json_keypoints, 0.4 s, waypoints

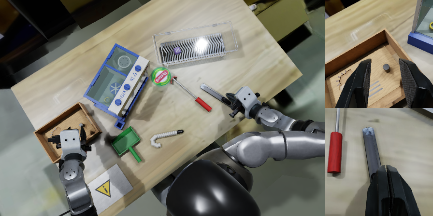R 85 -291 46, 79 -8 -60, -6 -100 5, 0. L 389 122 105, 67 -46 -58, -67 -71 -20, 31. Camera 149 -13 835, 10 -12 -99, -76 -65 0
{"right": {"points": [-10.1, -281.3, 118.5, 85.7, -280.9, 45.7, 84.4, -300.9, 46.6]}, "left": {"points": [308.6, 178.1, 174.9, 372.0, 104.3, 100.2, 406.0, 140.5, 110.5]}}

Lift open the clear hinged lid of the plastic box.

{"right": {"points": [12.1, -268.1, 111.2, 113.7, -281.9, 48.1, 109.9, -301.5, 49.4]}, "left": {"points": [294.9, 184.8, 170.0, 340.6, 106.9, 86.7, 383.9, 124.4, 110.6]}}
